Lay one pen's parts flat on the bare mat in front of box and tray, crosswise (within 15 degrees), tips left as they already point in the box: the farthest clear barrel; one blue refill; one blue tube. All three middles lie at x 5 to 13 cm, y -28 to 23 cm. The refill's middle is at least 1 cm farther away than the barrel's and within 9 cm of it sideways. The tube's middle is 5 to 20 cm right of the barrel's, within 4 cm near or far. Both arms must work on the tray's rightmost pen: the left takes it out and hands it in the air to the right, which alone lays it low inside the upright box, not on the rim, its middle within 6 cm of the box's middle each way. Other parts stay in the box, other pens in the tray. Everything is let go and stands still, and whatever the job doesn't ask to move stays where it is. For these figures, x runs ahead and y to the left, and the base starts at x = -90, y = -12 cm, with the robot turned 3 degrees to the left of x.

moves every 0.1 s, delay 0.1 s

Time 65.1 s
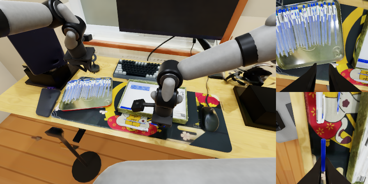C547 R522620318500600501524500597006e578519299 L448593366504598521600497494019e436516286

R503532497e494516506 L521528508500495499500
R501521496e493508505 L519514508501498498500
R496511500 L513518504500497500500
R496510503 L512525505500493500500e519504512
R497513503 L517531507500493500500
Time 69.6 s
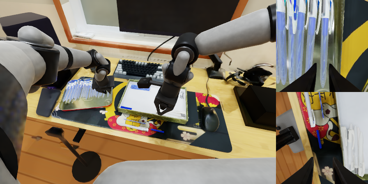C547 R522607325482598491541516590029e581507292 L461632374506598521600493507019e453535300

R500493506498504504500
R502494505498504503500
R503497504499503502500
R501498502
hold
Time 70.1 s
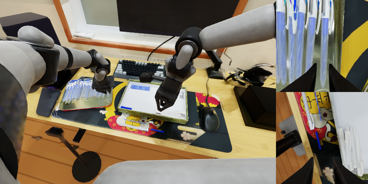C547 R522605327478597490544519588029e583507291 L461632374506598521600493507019e453535300

hold
hold
hold
hold
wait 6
L500500499500500500488
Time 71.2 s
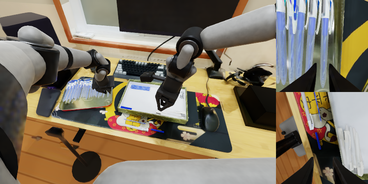C547 R522605327478597490544519588029e583507291 L461632374506598521600493507019e453535300

L500499499500500500488
L501499499500500500495
L501498498
L501498499
L501498499
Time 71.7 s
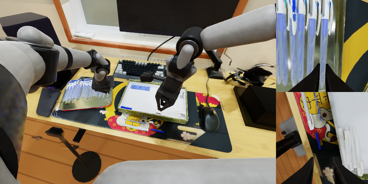C547 R522605327478597490544519588029e583507291 L461632374505597522600493507008e452534300

R500498504498503502500 L500487499
R501497509497505504500 L500477499
R503496515496508506500 L502464499
R505496518495509507500 L501457500
R503495516495508507500 L498460500
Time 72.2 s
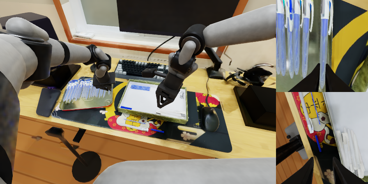C547 R522604331471595487549526583029e584508292 L464624373508597521599491506008e451530299

R503495519495510509500 L503467497501499498500
R503494522493512511500 L512471493502499493500
R505494526493514511500 L519478492503499488500
R505494525492514511500 L518482494505499485500
R503494523492513511500 L524486492505499483500
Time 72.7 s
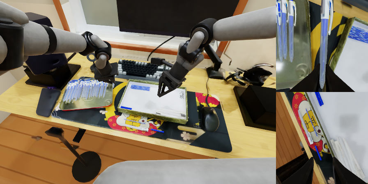C547 R522600343450585485558546567029e587513293 L474611371524594526596474505008e445522294

R504494523492512511500 L528488490505499484500
R502497513495507507500e503511504 L517491493503499490500
R502497514495508506500e503512505 L518491494503499489500
R502496517494510508500 L524490493504498485500
R504499515495508506500 L520493492502499489500
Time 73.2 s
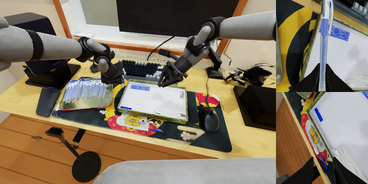C547 R523597351436576486560560553029e588518295 L485608368542585532589454503008e438521289

R502498513495507507500 L518494492502499490500
R498495517493509510500 L524490493504499486500
R500496515495507507500 L520491493503500489500
R501498512495507506500 L518494493502499489500
R498495515494509509500 L525490494504498486500e487515493
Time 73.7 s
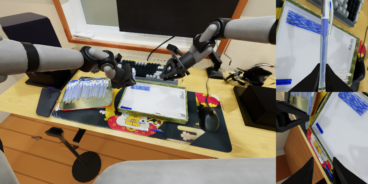C547 R525596360426566491559571538029e587523298 L498605364559573536578437501008e433525286

R500496514496507507500 L521492493503500489500e488515494
R501499508496504504500 L519496491502500489500
R498498507496503504500 L519494494503499488500
R498497508498503504500 L520492493503500490500
R499500502 L517493494503500492500e492518496
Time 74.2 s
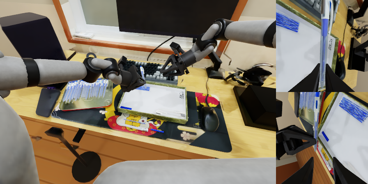C547 R525594366419558495554579527029e585526300 L509602361572556541562422498008e429532284

L516493495503500492500e492521496
L513499493501499493500
L507502494500499495500
L507497497501500495500
L506496498502500497500e496514497
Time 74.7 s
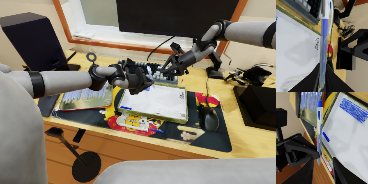C547 R525594366418557495554580526029e585527300 L518600359579543543550414495008e427540283

L507496497502500497500e495516496
L505500496500500498500
L502502497500500499500
L504498498501500498500
L504497498e498510497
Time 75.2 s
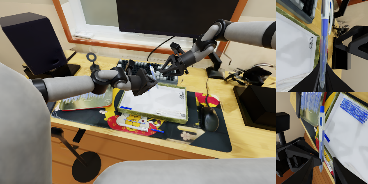C547 R525594366418556495553580526029e585527300 L521599358581538544545411493008e426545282

L502497498e497509497
L499500499
L497502498
L497502498
L497501498
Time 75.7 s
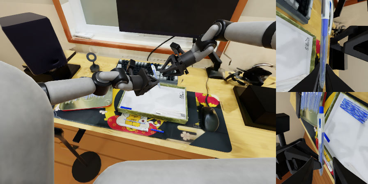C547 R525594366418556495553580526029e585527300 L522598358582536544543410492008e426547282

L498499499
hold
hold
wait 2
R494503500
R489506499
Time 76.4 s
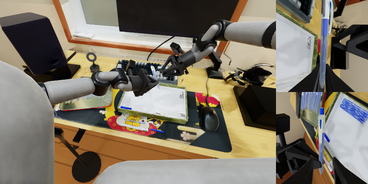C547 R525594366418556495553580526029e585527300 L521599357582537544544411493008e425547281

R488506499
R491507499
R493507499
R492506499
R492506499
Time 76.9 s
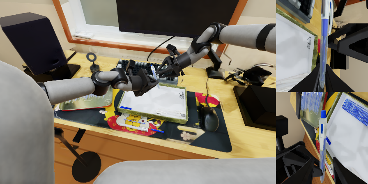C547 R521596366417556495553581526029e583528301 L521599357582537544544411493008e425547281

R492505499
R492506499
R495505499
R497503499
hold
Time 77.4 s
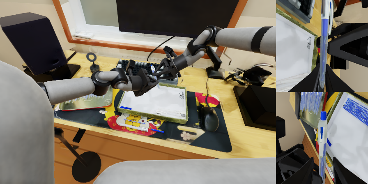C547 R518598365417556494553581526029e583529302 L521599357582537544544411493008e425547281

hold
hold
hold
hold
hold
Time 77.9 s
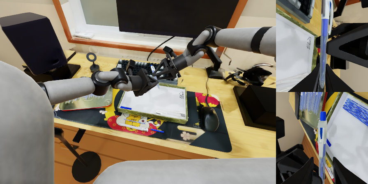C547 R518598365418556495553580526029e582529302 L521599357582537544544411493008e425547281

hold
hold
R500500500500500499478
R500499500500500499478
R500499500500500500488
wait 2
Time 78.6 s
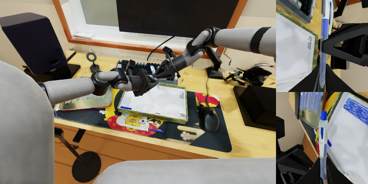C547 R517598365418556494553581526008e582530302 L521599357582538544545411493008e425547281

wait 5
L500500500500500499523
L500499500500500499523
L500500500500500500515
R499498500
R499498500
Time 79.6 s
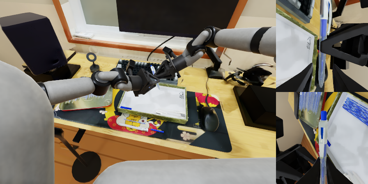C547 R518599365418557494554580526008e582530302 L521599357582537544544411493030e424546280

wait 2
L492496497
L485493493
L475488488
L470485486
L474488488e484488478
R500501499501498498500 L473489488e485489477
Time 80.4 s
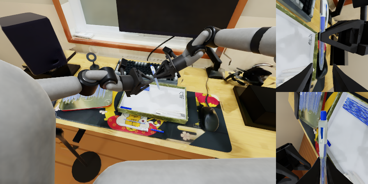C547 R518598365418557494554580526008e582529302 L511594352582537544545411492030e419539273

R500503499502496496500 L471489485
R500503499503495495500 L470491485
R498504498504492494500 L469488488
R499506497505490491500 L470484485
R499505498504492492500 L475486488
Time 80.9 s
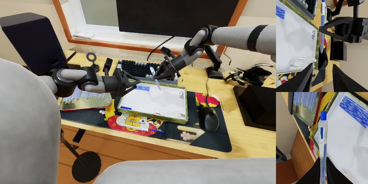C547 R518601365423564491558574535009e580529303 L499589346582537544545411492030e415532263

R498505498505490491500 L479490491
R500508498507487488500 L483491490
R499509497508486487500 L490493493
R497507498508486488500 L495496498
R497507498508486488500 L501498499
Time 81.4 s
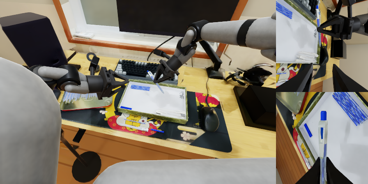C547 R519606364439578486562557553009e575526304 L490585342581538545546412492030e413524256

R496507497508485488500 L502498499
R496507497508485487500 L502498499
R496508497508485487500 L502498499
R496508498508485488500 L502498499
R497508498508485488500 L501498499
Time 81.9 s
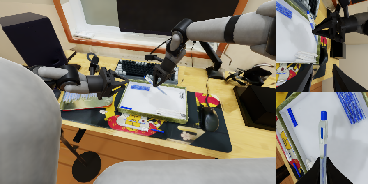C547 R519612362464592486556534576008e568524305 L490585342581538545545411492030e413524256

R498507499508485487500 L501498499
R498507500509485487500
R497506501509485487500e491500501
R498506501509486487500e491501502
R498508500508486487500
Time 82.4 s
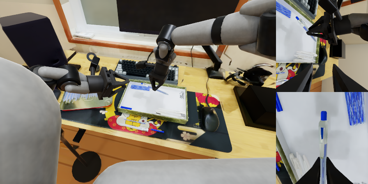C547 R519616362487599494540511591009e563523305 L491585341581537544545411492030e413524256

R499509498508485486500
R497514499506491492500
R496517501503497497500
R500522500
R502520501
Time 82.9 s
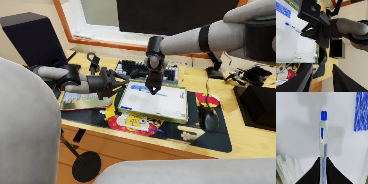C547 R519623361500600499529501596009e559525306 L491585341581537544545411492030e413524256

R499514501
R499509501
R500507502
R501507503
R501508502
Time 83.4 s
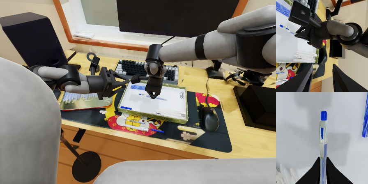C547 R519629361500600499530501595009e558530306 L491585341581537544545411492030e413524256

R500508501
R500508502
R500506503
R500503502
hold
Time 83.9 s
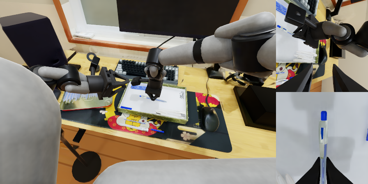C547 R519632361500600499530501595009e558532307 L491585341582537544545411492030e413524256

hold
hold
hold
hold
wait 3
R500499501500500500518
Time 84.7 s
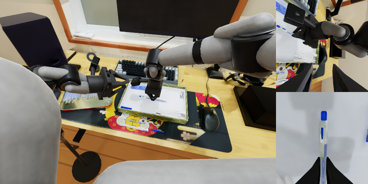C547 R519632361500600500529500596009e558532307 L491585341582537544545411492030e413524256

R500499500500500500518
R500499499500500500512
hold
hold
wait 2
R500490500
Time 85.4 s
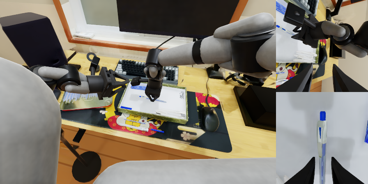C547 R519632361500600500529500596025e558531307 L491585341582537544545411492030e413524256

R500482501
R501467501
R504457501
R512453494
R519454489
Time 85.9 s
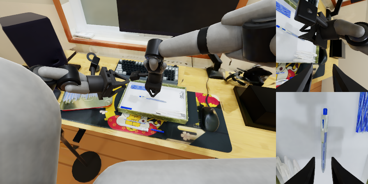C547 R519618360500600501527499596025e562522304 L491585341582537544545411492030e413524256

R531462484
R537467482
R535474482e534478480
R528478485e529482481
R516486494
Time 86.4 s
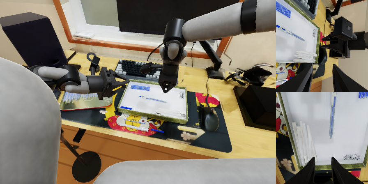C547 R531605351500600500528500596025e573510298 L491585341582537544545411492030e413524256

R507492500
R501497500
hold
hold
hold
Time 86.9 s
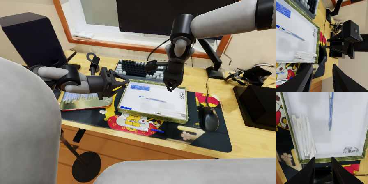C547 R534603351500600501529499596025e577508295 L491585341582537544545411492030e413524256

hold
hold
hold
hold
hold
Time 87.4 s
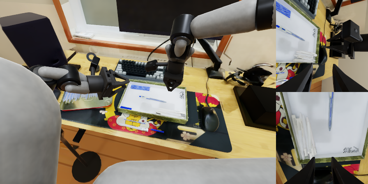C547 R534603351500600501529499596025e577508295 L491585341582537544545411492030e413524256

hold
hold
hold
hold
hold
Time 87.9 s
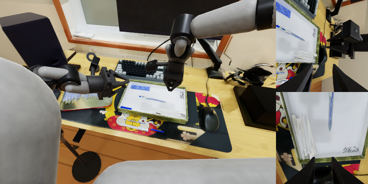C547 R534603351500600501529499596025e577508295 L491585341582537544545411492030e413524256

done
